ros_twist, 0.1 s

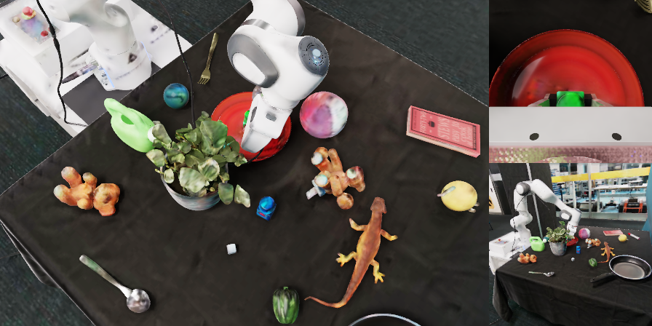R 476 31 36, -37 -17 -91, -48 88 3, 30. Camera 784 -331 758, -30 33 -89, 75 67 0

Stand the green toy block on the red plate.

twist: {linear: {x: -0.005, y: 0.000, z: 0.000}, angular: {x: 0.00, y: 0.00, z: 0.00}}
gripper: {position: 0.000}
